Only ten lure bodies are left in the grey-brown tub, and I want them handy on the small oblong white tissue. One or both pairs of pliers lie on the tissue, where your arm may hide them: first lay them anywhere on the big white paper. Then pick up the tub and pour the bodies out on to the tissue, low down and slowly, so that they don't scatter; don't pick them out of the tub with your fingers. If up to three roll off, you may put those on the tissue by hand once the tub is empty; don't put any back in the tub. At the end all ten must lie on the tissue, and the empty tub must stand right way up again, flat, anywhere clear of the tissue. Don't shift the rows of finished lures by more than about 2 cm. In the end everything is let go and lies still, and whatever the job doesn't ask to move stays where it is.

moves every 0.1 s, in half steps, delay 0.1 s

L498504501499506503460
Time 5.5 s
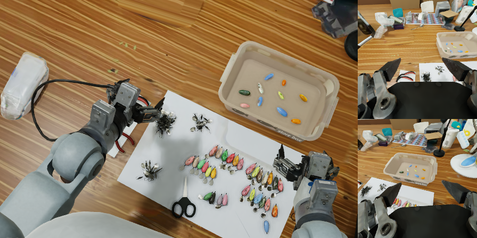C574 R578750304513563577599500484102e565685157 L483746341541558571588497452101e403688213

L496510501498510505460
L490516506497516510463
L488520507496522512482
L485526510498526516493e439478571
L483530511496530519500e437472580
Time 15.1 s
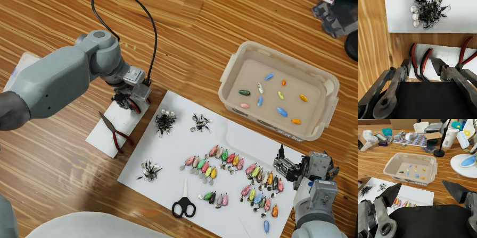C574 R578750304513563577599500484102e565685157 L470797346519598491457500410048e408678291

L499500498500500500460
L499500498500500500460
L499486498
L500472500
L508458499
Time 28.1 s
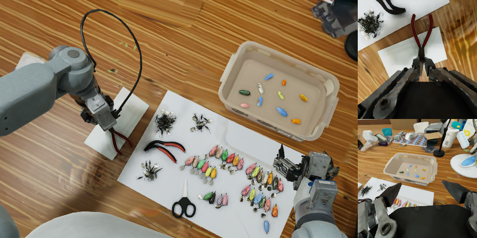C574 R578750304513563577599500484102e565685157 L451791327512598483422499438012e389671282

L513478499
L507490502
L501496504
L500498504
L500496504
L500496504
L500498504
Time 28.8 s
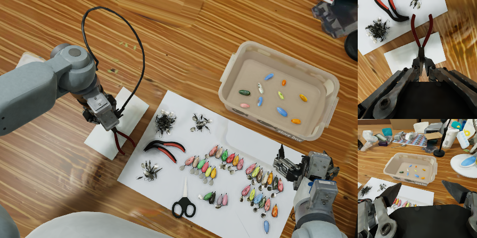C574 R578750304513563577599500484102e565685157 L453787326513598483422500438012e388670282

hold
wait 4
L518500485500498500490
L536500471500496500490
L555500453499496498490
L559500447499496498490
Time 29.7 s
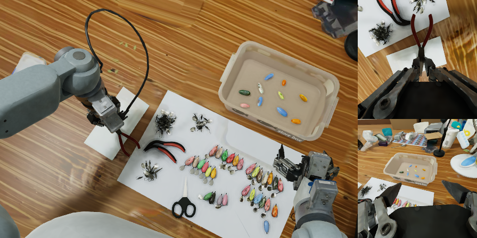C574 R578750304513563577599500484102e565685157 L457787323513598484424500435012e389671281

L552500452498496501490
L552500452498496501490
L557498452499496498490
L560500445499496498490
L538500464
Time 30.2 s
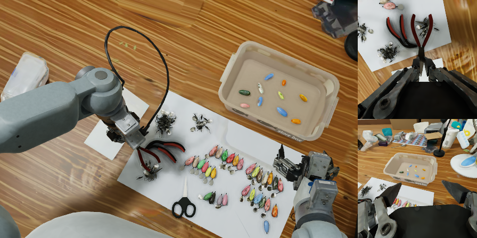C574 R578750304513563577599500484102e565685157 L471787312514598485427500431012e392676279

L537500462500498500490
L544500459
L563498441497498499490
L541498463
L536500467499496498490
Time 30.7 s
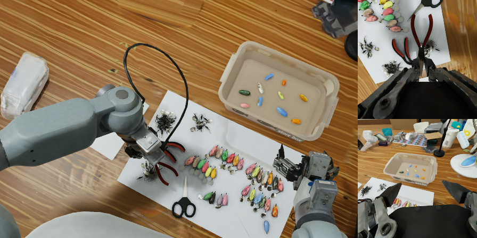C574 R578750304513563577599500484102e565685157 L482787302515598485429500429012e396681276

L544500459500494500490
L562498444499496498490
L541498463
L536500465500498500490
L544500459501494502490
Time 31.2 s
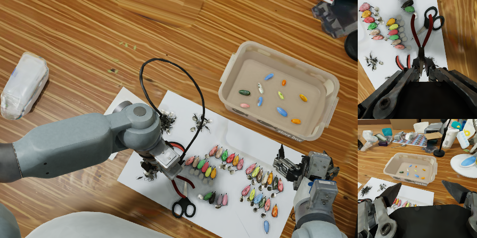C574 R578750304513563577599500484102e565685157 L493786294515598486433500426012e401685274

L563498441497496499490
L539498461
L534500465500498500490
L544500459500494500490
L561498442497494499490
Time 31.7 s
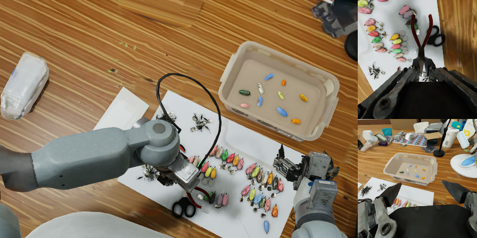C574 R578750304513563577599500484102e565685157 L504786285516598487436500423012e408690272

L538500464
L536500465500498500490
L542502460500496500490e536528460
L557498443499496498490e547534450
L534500461
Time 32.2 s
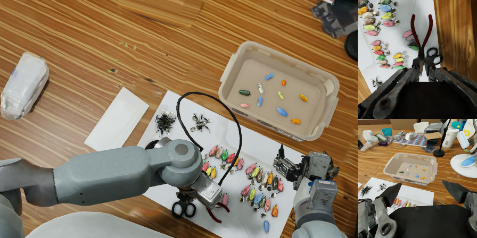C574 R578750304513563577599500484102e565685157 L516786275517598488439501421012e417696266

L534502465498496501490
L545504461499494503490
L558502445498494501490e553524447
L533504464e533518446
L522518468
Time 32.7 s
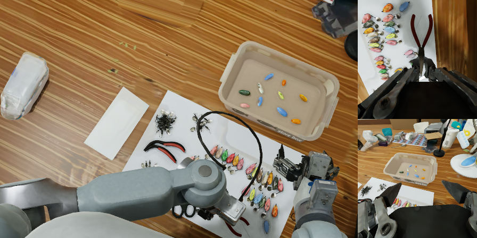C574 R578750304513563577599500484102e565685157 L528786266517598488443500418012e427701258

L522530479500496500490
L525530475
L517526476e526508458
L509518486e520506458
L503518486
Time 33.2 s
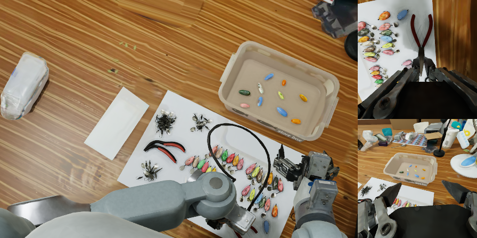C574 R578750304513563577599500484102e565685157 L533791261518598489444501417012e433703250

L499520496
L499518498
L500516496
L500516496e508502477
L500516496e510502475
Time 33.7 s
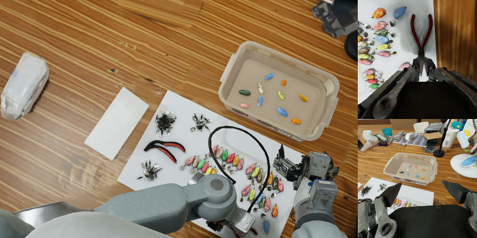C574 R578750304513563577599500484102e565685157 L534796260518598489444500417012e435704247

L500514494
L499508496
hold
hold
hold
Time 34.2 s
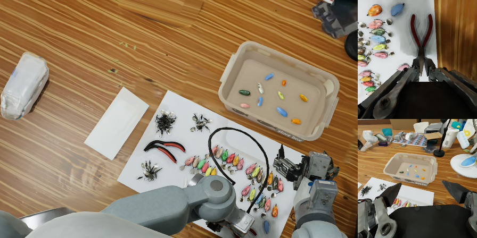C574 R578750304513563577599500484102e565685157 L534798260517598488445500417012e436704244

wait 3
L500500500500498500516
L500500500500498500516
L500500500500500500513
hold
hold
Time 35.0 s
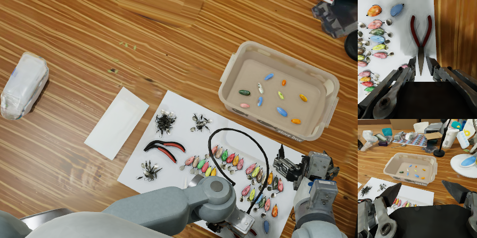C574 R578750304513563577599500484102e565686157 L534798259517598488445500416026e436704244

hold
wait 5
R513510510501504502460 L500478500
R523520521500508506460 L500454500
R536528531501512508464 L494436507502492495500
R541532533503514507483 L486432508503484490500
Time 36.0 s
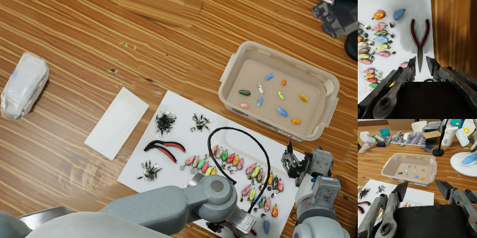C574 R580752307514563577598503480067e564688160 L533792260518598489446500416026e434703243

R534530527503512507494e509518533 L482444503501486491500
R535532529501512508500e512516536 L465462509500486489538e453490445
R539534534500512506500 L444474517500482489538e442484428
R540536538501514508500 L427484517499478492527
R541534533502514510500 L433486520500480489509
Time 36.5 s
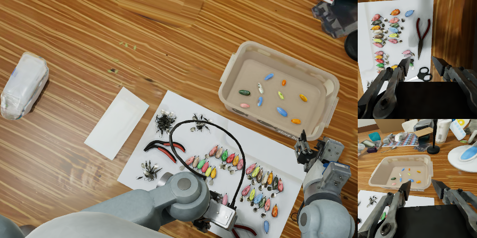C574 R590761315518563576595510470056e564693170 L524781263528596493459505409060e421701233

R540530532501512508500 L431490522501482491500
R537528529501512508500e513512538 L427492522501480491500e453466422
R521516520502506506500e518504523 L456494513502488493500e484478431
R516514513501504502500 L452496508500486496500
R516516513501506502500 L444492517501482491500
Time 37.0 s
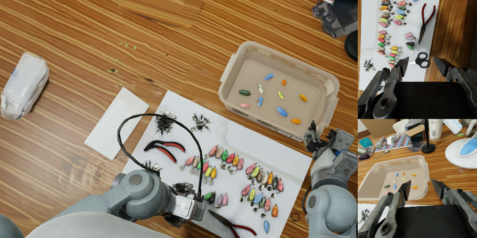C574 R597767322520563575591516461056e565697178 L510779268536593499473509404064e409694219

R518516519501506504500 L424496521501482491500
R513510512 L449498513500488496500
R506504504 L451498512500488496500e486476463
Re517496500 L444492517501484491500e480466454
Re519494499 L423496521500480494500
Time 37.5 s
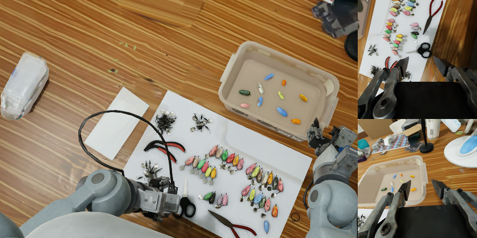C574 R600769324522563575589518459056e565698182 L497777273543590505486512402064e401686209

L449498513500488496500
L450498515500488496500
L443494518499484492500
L423498523502480493500
L449500513501488497500
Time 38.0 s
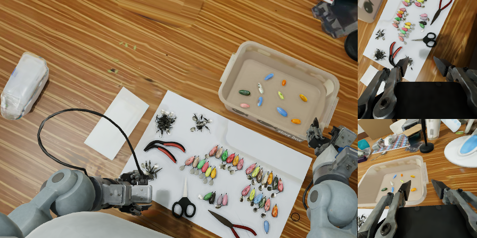C574 R600769324521563575589518459056e567697182 L483775278549586512501513401064e396678201

L447502508499488496500
L440496517501484491500
L418502521500480494500
L446502510499488498500e484478491
Re513496499 L447502512501488497500e483478494
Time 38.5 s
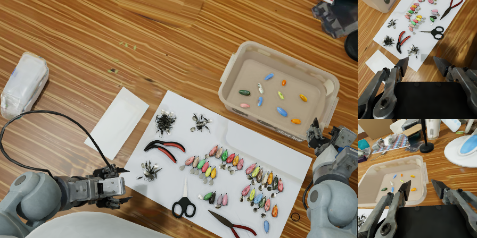C574 R600769324521563575589518459056e568697182 L469774283552583519515513402064e393671195

Re515496501 L439496515501484491500
L419502518500482494500
L446504510499488498500
L449502511500488496500
L441496519501484491500
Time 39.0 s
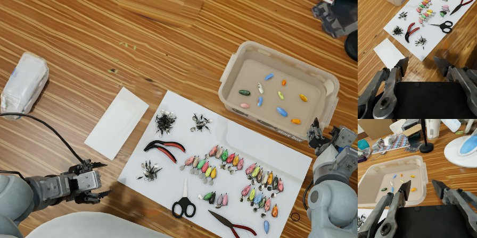C574 R600769324522563575589518459056e569697181 L457772287555579526527513405064e391667193

L420500520500480494500
L449502511499488496500
L448502509499488496500
L440496517501484491500
L422500520501480491500
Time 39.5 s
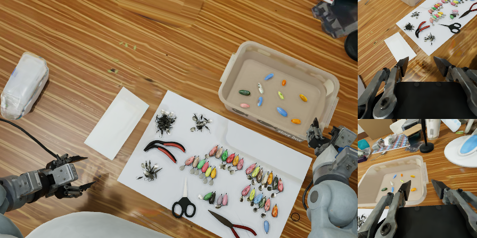C574 R600769324521563575589518459056e569697181 L443771292557575534540511409064e391665191

L449504507499488496500
L450502509499488496500e492492501
L440496517499484492500
L419500518500480494500
Re511496500 L448502509500488496500
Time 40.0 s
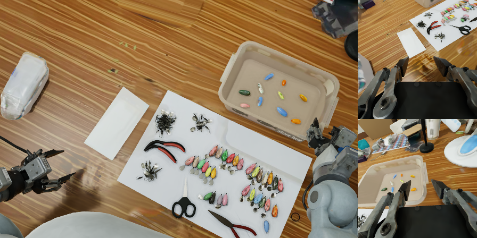C574 R600769324522563575589518459056e569696181 L429769297557570543553509416064e390664191

Re513496499 L450502509500488496500
L438496518499484492500
L423498521499480492500
L450500515500488496500
L457502510500490496500
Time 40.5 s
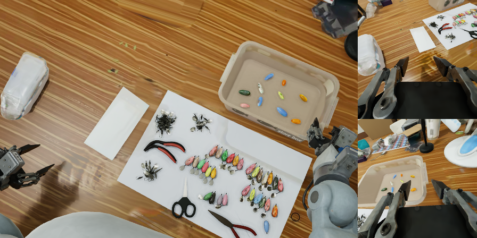C574 R600769324522563575589518459056e571696181 L415768301555566550564505423064e389665192

L455496515502488493500
L447498514500486496500
L459500510500490496500
L472500506499494496500
L475500508499494498500
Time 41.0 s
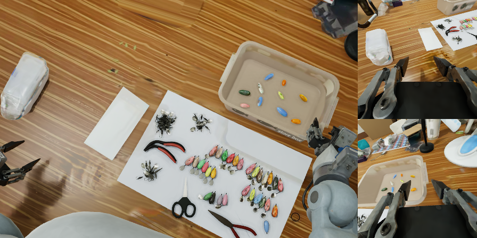C574 R600769324521563575589518459056e571696181 L405767305554563556571502429064e389666194

L479500506499494498500
L480500504499494498500
L482500505
L482500505499496498500
L482500505501496497500
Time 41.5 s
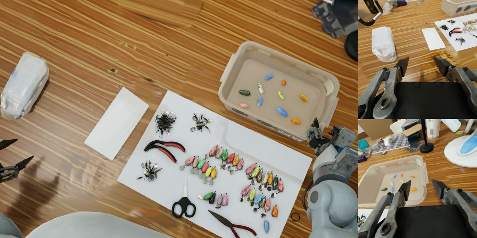C574 R600769324522563575589518459056e571696181 L401767306553562558573501432064e389666195

L482500503501496497500
L488500502
L494500502
hold
hold
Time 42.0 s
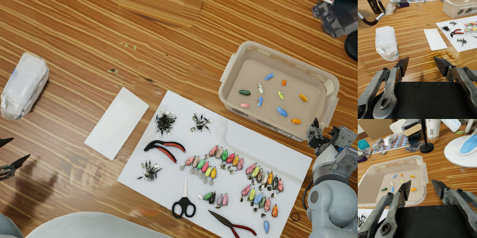C574 R600769324522563575589518459056e571696182 L399767307553561559575500433064e389667195

hold
R504516509
R507532517
R505540519
R502540516
R501534514
R501528513
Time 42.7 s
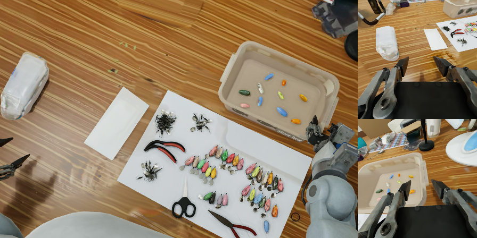C574 R602777328522563575589518459056e571697187 L399767307552561559575500434064e389667195

R499516509
R498512507
R498514507
R497516508
R497514508
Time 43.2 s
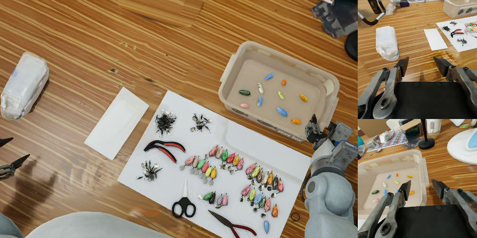C574 R603781330522563575589518459056e571698191 L399767307552561559575500434064e389667195

R497514508
R498514507
R497510503
R496504501
R494500502
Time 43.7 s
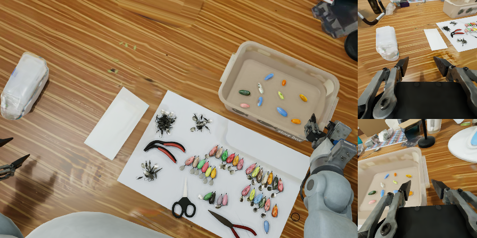C574 R603783331522563575589518459056e571699193 L399767307552561559575500434064e389667195

R494500502
R496500501
hold
hold
hold
R500500500500500500460
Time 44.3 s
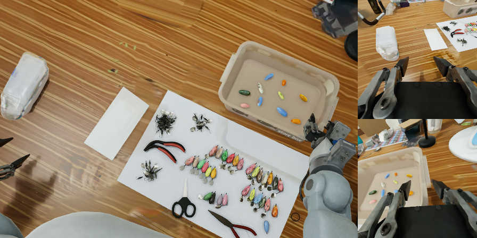C574 R603783331522563575589518459056e571699193 L399767307552561559575500434064e389667195

R500500500500500500460
R500500500500500500460
R500500500500500500475
R500500500500500500489
hold
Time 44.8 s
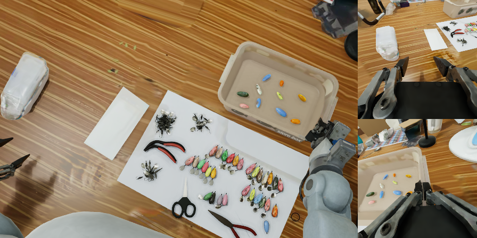C574 R603783331522563575589518459003e571699193 L399767307552561559575500434064e389667195

hold
hold
R496480500
R491460499
R484450504
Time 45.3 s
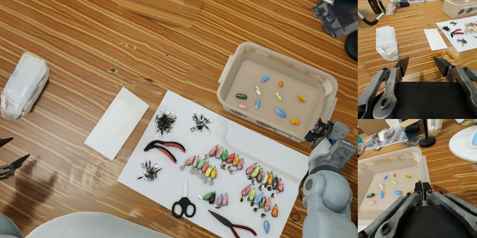C574 R601782331521564574589518459003e570699192 L399767307552561559575500434064e389667195

R482450505
R486470503
R497486503
R503496501
R503496501
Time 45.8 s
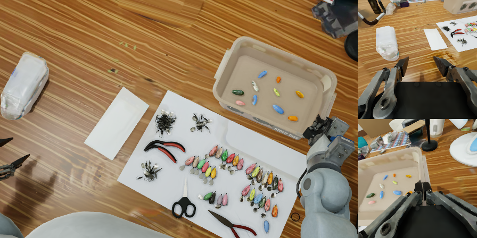C574 R599775331521563575589518459003e570698189 L399767307552561559575500434064e389667195

hold
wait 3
R488492502501496497498
R474486504502492495498
R454474509505484490498
R440468512506478487498
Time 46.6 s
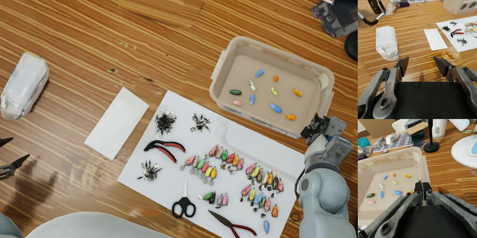C574 R595773332520562576591516463003e570698188 L399767307552561559575500434064e389667195

R432464513508476486498
R432464513508476486498
R440468511506478489498
R440468512506478489498
R436466512508478488498
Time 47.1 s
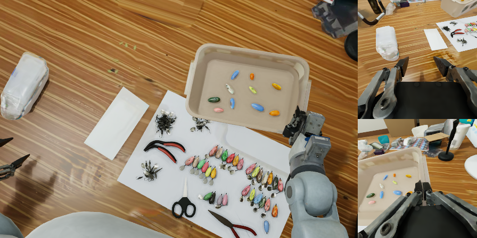C574 R580764335511555583598507482003e573696185 L399767307552561559575500434064e389667195

R438468511509478490498
R438468511509478490498
R438468511511478489498
R439468513512478491498
R439472513511478489498
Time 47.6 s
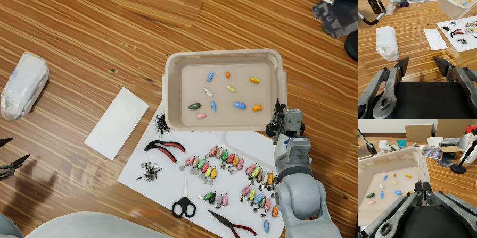C574 R565756338500548588600498501003e577695185 L399767307552561559575500434064e389667195

R437470514513478489498
R439474513510480492498
R440476512510478492498
R437472514513476490498
R445478513512480493498
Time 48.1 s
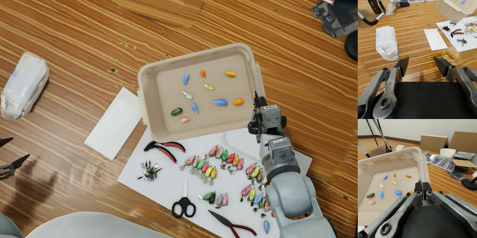C574 R549749341486539591597489520003e580694187 L399767307552561559575500434064e389667195

R442482512510480494498
R438478511513476490498
R448482509510480494498
R450486511510482494498
R440480512514478492498
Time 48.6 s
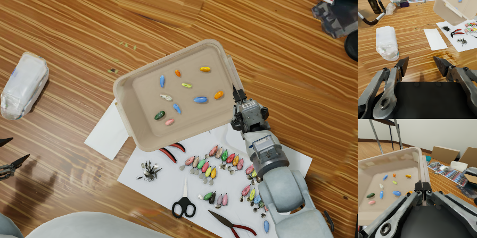C574 R535744343471531591591480536003e582694192 L399767307552561559575500434064e389667195

R454486509509484496498
R454488509510484498498
R440484512514478497498
R454488509509486496498
R457488510509486496498
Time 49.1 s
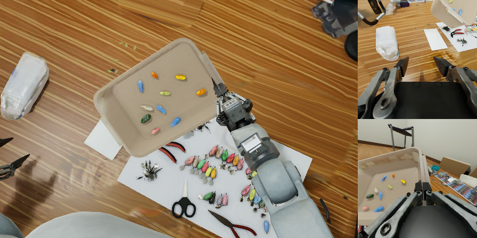C574 R522739346457522588584473548003e582695198 L399767307552561559575500434064e389667195

R440486511514478497498
R452488510510484498498
R457492510510486498498
R440488511514478499498
R454490509510484498498
